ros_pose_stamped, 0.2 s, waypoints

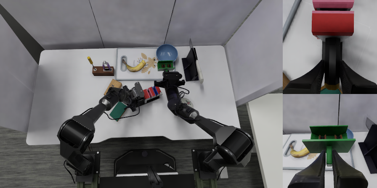R 414 -108 201, 90 7 -43, 5 -100 -6, 9. L 315 56 72, 13 -32 -94, -93 -36 0, 25. Camera 59 30 998, 30 -1 -95, -2 -100 0
right_pose: {position: {x: 0.4144, y: -0.1079, z: 0.2006}, orientation: {x: -0.847, y: -0.004, z: -0.531, w: 0.039}}
right_gripper: {position: 0.0089}
left_pose: {position: {x: 0.3147, y: 0.0564, z: 0.0717}, orientation: {x: 0.812, y: -0.557, z: 0.147, w: 0.099}}
left_gripper: {position: 0.0250}

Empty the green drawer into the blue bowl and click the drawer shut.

right_pose: {position: {x: 0.4913, y: -0.1056, z: 0.1863}, orientation: {x: -0.837, y: 0.001, z: -0.547, w: 0.031}}
right_gripper: {position: 0.0000}
left_pose: {position: {x: 0.3149, y: 0.0564, z: 0.0717}, orientation: {x: 0.811, y: -0.558, z: 0.147, w: 0.099}}
left_gripper: {position: 0.0000}
